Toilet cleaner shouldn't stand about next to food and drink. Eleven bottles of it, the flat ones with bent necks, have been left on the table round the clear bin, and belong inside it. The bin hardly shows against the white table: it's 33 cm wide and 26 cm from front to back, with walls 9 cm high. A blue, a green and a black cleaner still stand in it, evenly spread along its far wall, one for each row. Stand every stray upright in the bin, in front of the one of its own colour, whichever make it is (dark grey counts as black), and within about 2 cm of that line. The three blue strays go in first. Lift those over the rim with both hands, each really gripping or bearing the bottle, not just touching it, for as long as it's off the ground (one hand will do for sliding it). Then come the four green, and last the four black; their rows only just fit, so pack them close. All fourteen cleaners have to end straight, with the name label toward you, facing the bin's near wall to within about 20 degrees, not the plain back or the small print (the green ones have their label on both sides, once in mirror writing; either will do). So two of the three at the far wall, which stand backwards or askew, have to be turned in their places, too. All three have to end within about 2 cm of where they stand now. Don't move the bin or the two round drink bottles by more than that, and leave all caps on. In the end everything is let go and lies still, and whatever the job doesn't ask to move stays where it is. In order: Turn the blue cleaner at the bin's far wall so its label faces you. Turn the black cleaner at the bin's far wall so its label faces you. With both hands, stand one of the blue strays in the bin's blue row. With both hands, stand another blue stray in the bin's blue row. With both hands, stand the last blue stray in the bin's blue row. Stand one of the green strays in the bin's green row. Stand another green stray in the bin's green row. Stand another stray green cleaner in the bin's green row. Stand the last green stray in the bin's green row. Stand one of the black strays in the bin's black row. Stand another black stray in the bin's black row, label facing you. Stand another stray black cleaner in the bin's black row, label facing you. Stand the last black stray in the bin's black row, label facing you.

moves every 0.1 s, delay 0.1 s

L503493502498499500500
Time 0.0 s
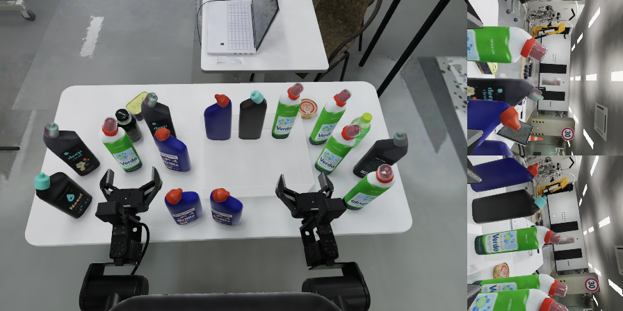C562 R548672334488503599598513511107e561650195 L439667336494494600600496505106e444653196

L506487505496498500500
L514474510493498500500e488500502
L520468514490498500500e486502510
L531462522489501500500
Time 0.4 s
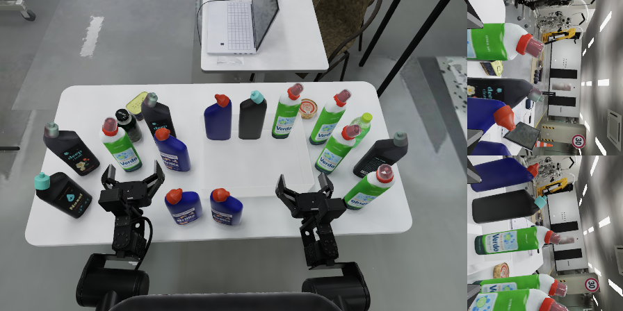C562 R548672334488503599598513511107e561650195 L442663338490505599599496510106e442653198

L537465528488503500500
L535472529491505499500e496504547
L531481527493506499500e488501547
L528489526493506502500
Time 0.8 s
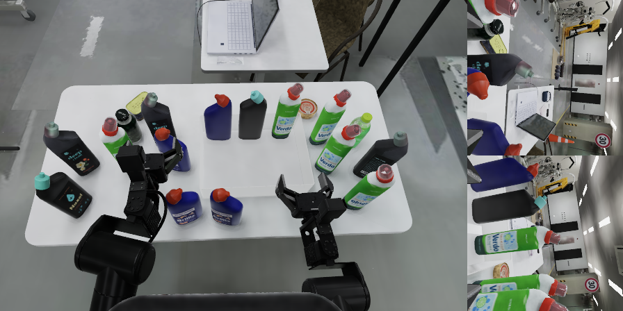C562 R548672334488503599598513511107e561650195 L456653350496524597600496505106e441654213

L529495526493507501500
L529500526493509500500e492494542
L528503525494509501500e486491542
L524505525495508503500
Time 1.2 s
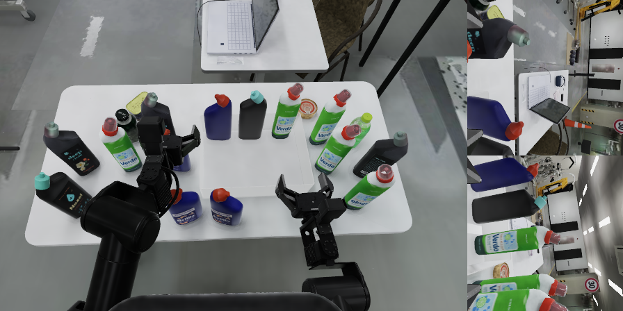C562 R548672334488503599598513511107e561650195 L467654358506534594600497495106e439653228

L527508524494509502500
L527509524493510502500e493485539
L526513522494509502500e489483537
L521517521494509504500
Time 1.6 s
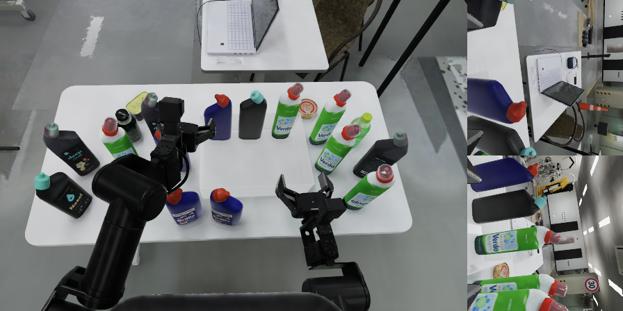C562 R548672334488503599598513511107e561650195 L479659369518544588598498481106e437647243

L523519518494509503500
L518518513495507502500
L513519507497505502500e493489516
L509517504498504502500e490490513
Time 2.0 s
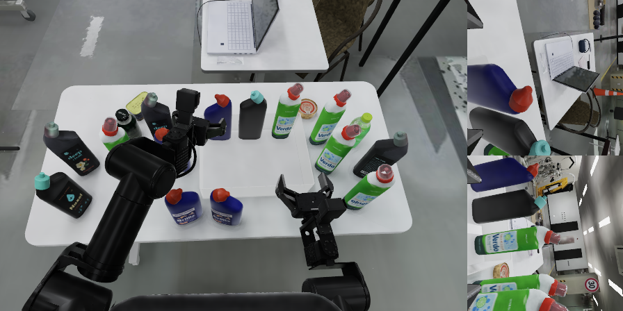C562 R548672334488503599598513511107e561650195 L486667373526550582596498471106e436643252

L504515504498503503500
L505510503498503501500
L504508501
L503507501
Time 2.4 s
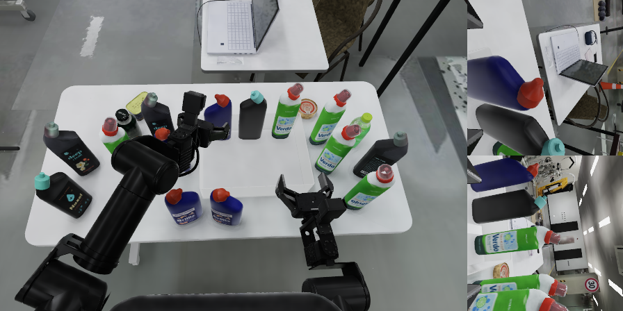C562 R548672334488503599598513511107e561650195 L488673374528553580594499467106e433640256

L503508500499501501500e491494506
L502508499e489493507
L498506501
L501507500500501501500
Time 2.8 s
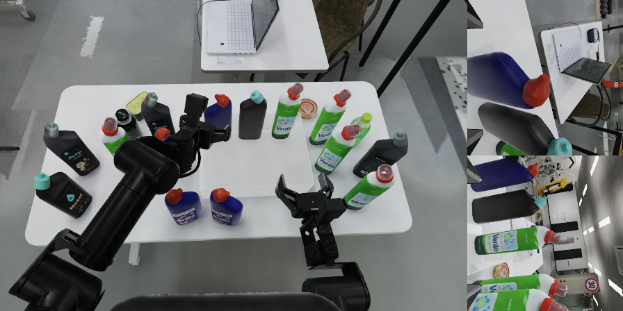C562 R548672334488503599598513511107e561650195 L489676374529554579594499466106e432639257

L501506499
L500502500
Le496497503
Le496497503
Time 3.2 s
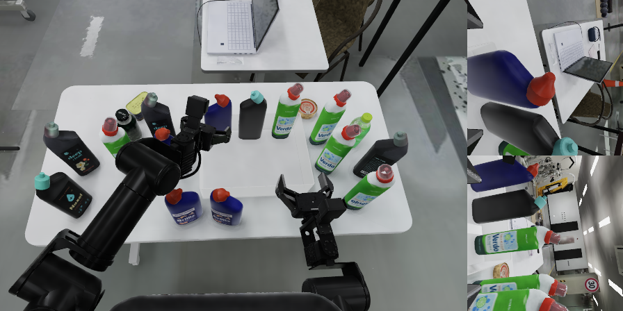C562 R548672334488503599598513511107e561650195 L489677374529554579594499465106e431639257

hold
hold
hold
hold
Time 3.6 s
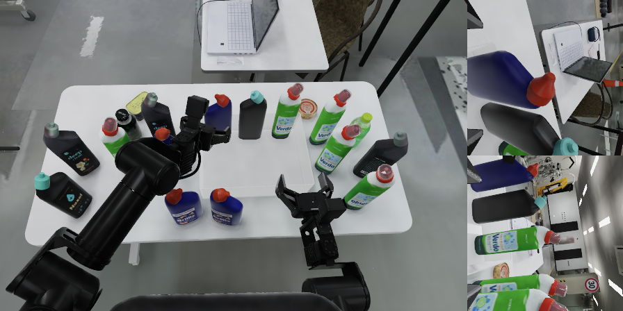C562 R548672334488503599598513511107e561650195 L489677374529554579594500465106e431638258

L504506510500501500500
L509511520500502500500
L512514526500502500500
L513515529500502500500
L508509518e514483519
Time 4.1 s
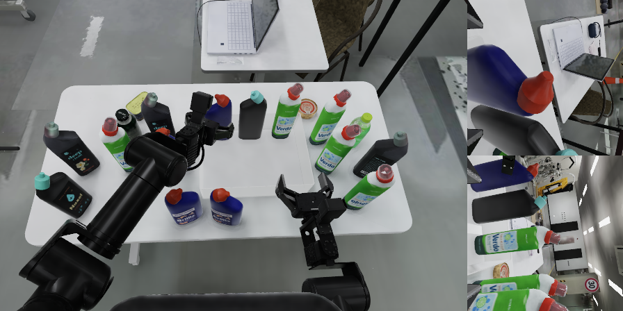C562 R548672334488503599598513511107e561650195 L493683384532554578593499463106e438633264

L506506513e510485515
L504508515
L504506509500500501460
L503500503500500501460
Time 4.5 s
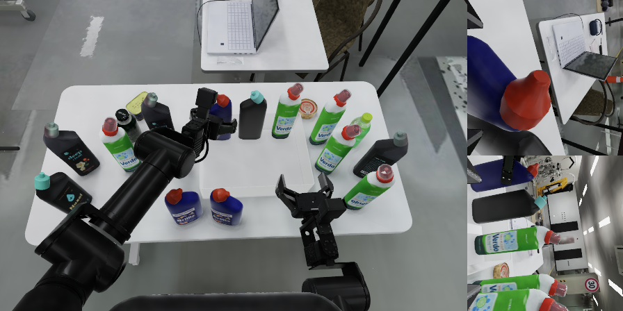C562 R548672334488503599598513511107e561650195 L495686388532555578593499463100e443628270

L500499501500500501460
L500500500500501500460
L500500500500501500460
L500500500500500500460
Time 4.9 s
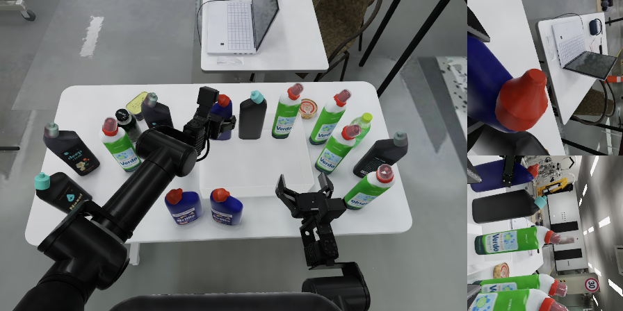C562 R548672334488503599598513511107e561650195 L495686389532555578593500462085e444627271

L501493500
L501486499
L506485497501503500490
L512485497502505499490
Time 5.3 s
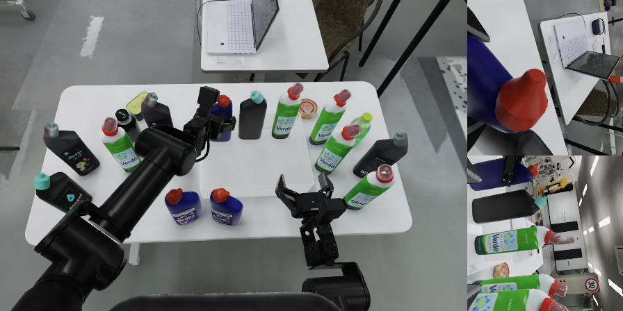C562 R548672334488503599598513511107e561650195 L495685387531556577593500462085e442628270

L521490490502508499490e490498502
L528493483501511499490e490498501
L530493482502513500490
L532491483502513499490
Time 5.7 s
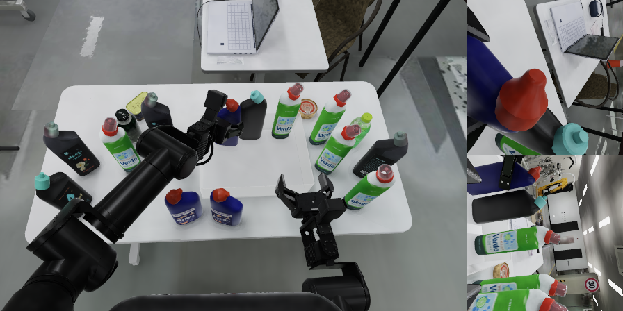C562 R548672334488503599598513511107e561650195 L503684382541556572587500451085e439628270

L528492484502511499490
L525493485501510499490
L522494487501509499490
L520494490502508500490
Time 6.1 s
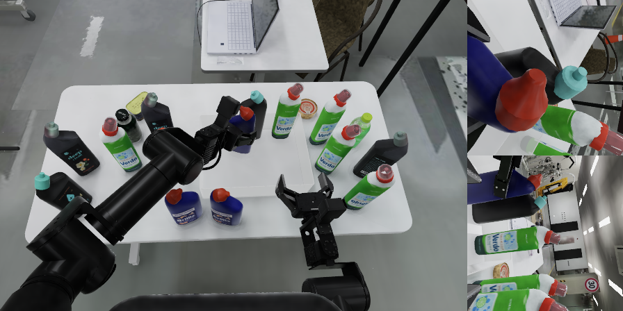C562 R548672334488503599598513511107e561650195 L514684374552556565579499438085e439628270

L517492493502506499490e498494505
L514490496502505499490e497493506
L510490498502504500490
L508491499502503499490
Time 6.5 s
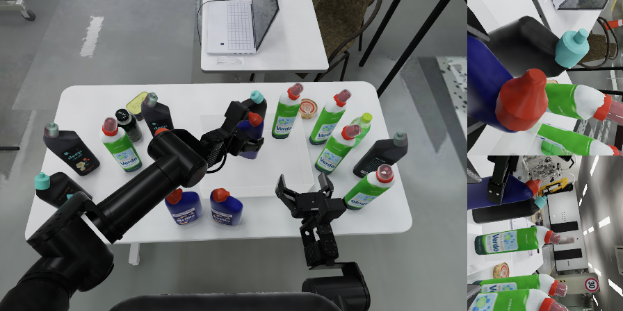C562 R548672334488503599598513511107e561650195 L519684371556556561574500432085e439627271

L510492498501504498490
L509492498501503499490
L509492499502503499490
L510491498502503499490
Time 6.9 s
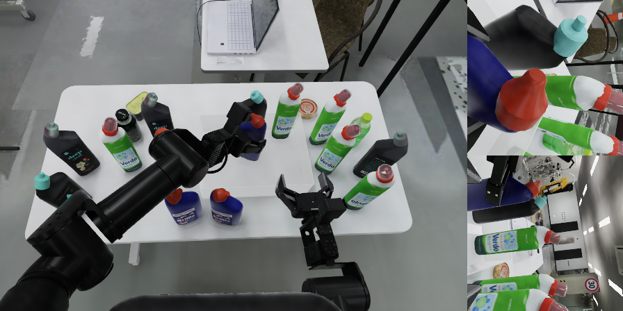C562 R548672334488503599598513511107e561650195 L521684369559556558571500429085e439627271

L509491499501502499490
L506491501e498494505
L505491502e498494504
L501492504
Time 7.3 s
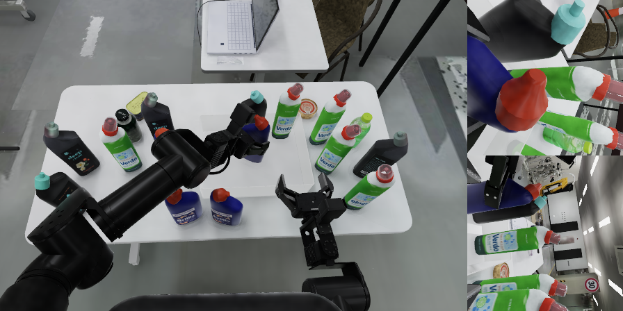C562 R548672334488503599598513511107e561650195 L524684367560556557569499428085e439626271

L500493504
L501493504
L502494503
L501495502
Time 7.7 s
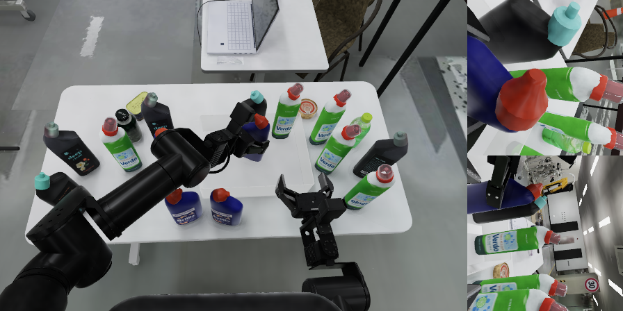C562 R548672334488503599598513511107e561650195 L524683368560556557569500428085e438626272

L501498501
hold
hold
hold
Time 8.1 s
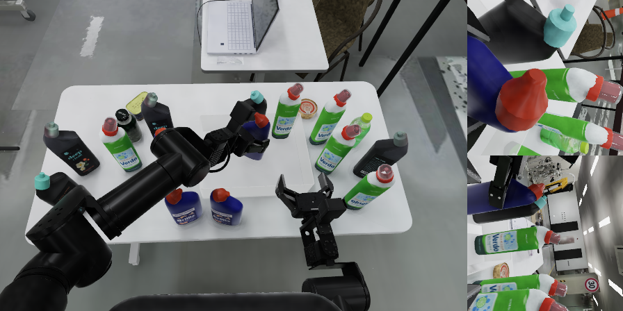C562 R548672334488503599598513511107e561650195 L524682368560555558569500428085e439625272

hold
L501503500
L501506500500501500490
L500509499
L499508499
L500509498
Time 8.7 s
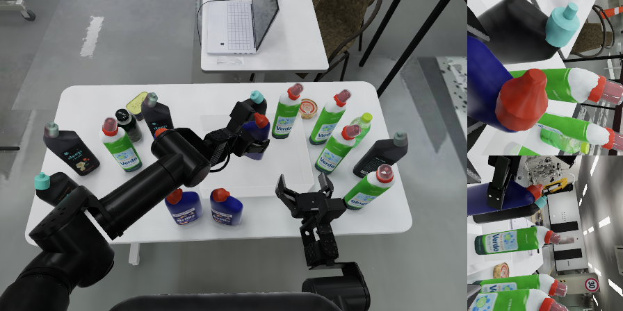C562 R548672334488503599598513511107e561650195 L524683369561555557569500427085e440626272

L501510498500501500490
L500510497
L499507497
L500504498
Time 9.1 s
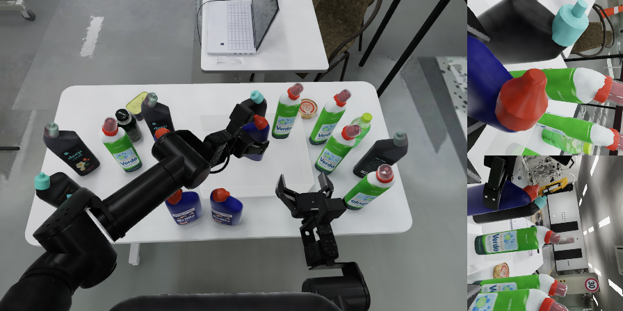C562 R548672334488503599598513511107e561650195 L524685369561554557568500427085e441626272

L500503498500501501523e499497502
L500503498500501501523
L498502500500500501520
L497507498499499501507
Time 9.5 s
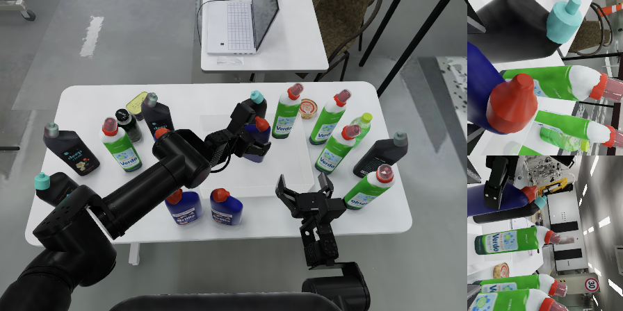C562 R548672334488503599598513511107e561650195 L525684369562554557568500426103e441625272

L497507497
L498504498
L499503499
hold
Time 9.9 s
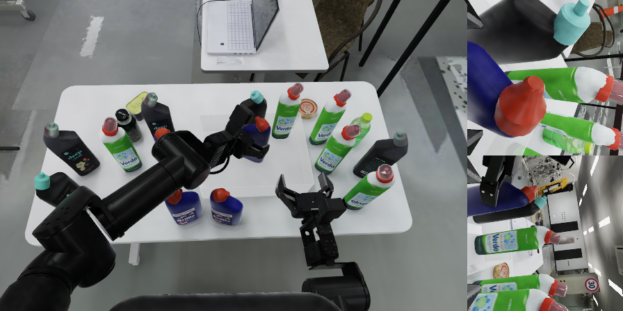C562 R548672334488503599598513511107e561650195 L524686369561554557568500427107e440625272

hold
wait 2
L492492493
L484485485
R498501504497502499500e516499504 L481485485
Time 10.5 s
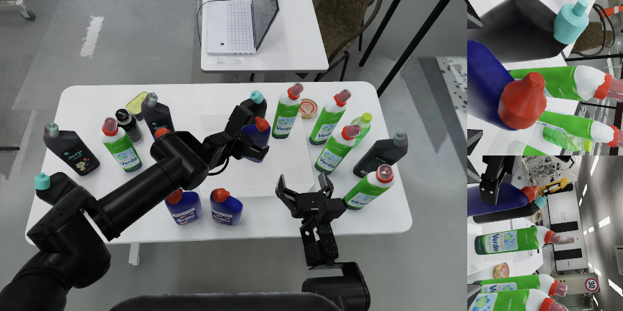C562 R548672334488503599598513511107e562650195 L522684367561555557568500427107e437626271

R496502507494505499500e520500507 L484487486
R490500513491505498500 L485487489
R488501516488507498500 L483487492
R488497517488508499500 L478483493
